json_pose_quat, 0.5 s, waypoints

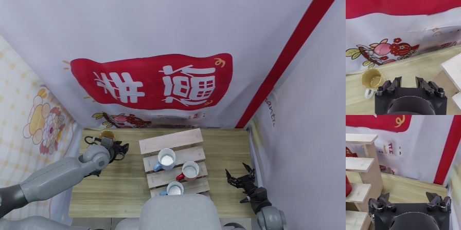R 302 -329 215, 79 22 -57, 27 -96 1, 89. L 436 194 253, 49 -19 -85, -35 -94 0, 36. Camera 62 -28 1397, 41 -2 -91, -5 -100 -1
{"right": {"position": [0.302, -0.329, 0.215], "rotation": [0.058, -0.878, -0.126, -0.458], "gripper": 0.089}, "left": {"position": [0.436, 0.194, 0.253], "rotation": [0.049, 0.946, -0.171, 0.270], "gripper": 0.036}}

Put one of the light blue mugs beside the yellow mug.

{"left": {"position": [0.347, 0.065, 0.356], "rotation": [0.077, 0.922, -0.281, 0.255]}}
